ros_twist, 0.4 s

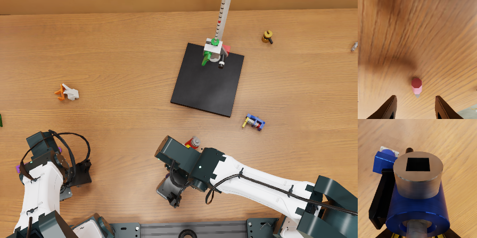R 180 34 75, 19 23 -95, 57 77 30, 28. L 129 396 43, -15 39 -91, -93 -36 0, 36. Camera 34 43 928, 32 -1 -95, -3 -100 0

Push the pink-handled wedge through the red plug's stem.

right_twist: {linear: {x: 0.000, y: 0.000, z: 0.000}, angular: {x: 0.00, y: 0.00, z: 0.00}}
right_gripper: {position: 0.000}
left_twist: {linear: {x: -0.016, y: 0.014, z: -0.015}, angular: {x: 0.02, y: 0.01, z: 0.03}}
left_gripper: {position: 0.036}
